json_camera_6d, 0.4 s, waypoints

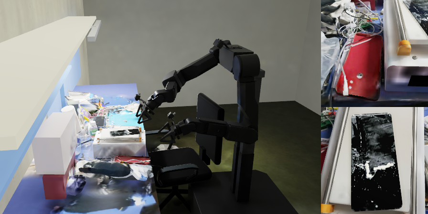R -122 64 1744, -68 72 13, -17 -34 92, 99. L 4 155 1657, -93 37 3, -10 -33 94, 99. Camera 848, 0 -94 -34
{"right": {"position": [-0.122, 0.064, 1.744], "rotation": [-0.708, -0.610, -0.357, -0.175, -0.338, 0.925], "gripper": 0.099}, "left": {"position": [0.004, 0.155, 1.657], "rotation": [-0.353, -0.871, -0.341, -0.102, -0.326, 0.940], "gripper": 0.099}}

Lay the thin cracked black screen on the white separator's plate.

{"done": true}
